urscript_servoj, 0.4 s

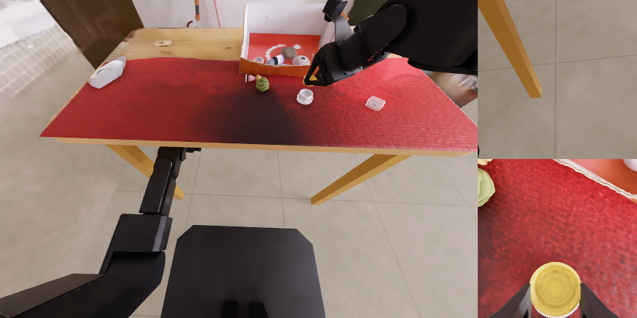R joints -95 47 98 -117 -96 -40 47, 585 -148 64, 51 29 -81, 49 -87 0, 29. L joints 7 -8 -1 87 0 -1 -33, 618 257 -210, 87 6 -50, -2 -99 -15, 99. Torso joints 200. Base. Camera 219 23 286, 50 2 -86, 4 -100 0
servoj([-1.6561, 0.8258, 1.7141, -2.0421, -1.6683, -0.6950, 0.8172]) # right
rq_move(180) # right
servoj([0.1158, -0.1411, -0.0168, 1.5141, -0.0050, -0.0164, -0.5813]) # left
rq_move(2) # left
set_torso([0.200])
set_base([0.000, 0.000, 0.0000])

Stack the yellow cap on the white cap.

servoj([-1.6354, 0.8258, 1.7275, -2.0435, -1.6503, -0.6947, 0.7932]) # right
rq_move(209) # right
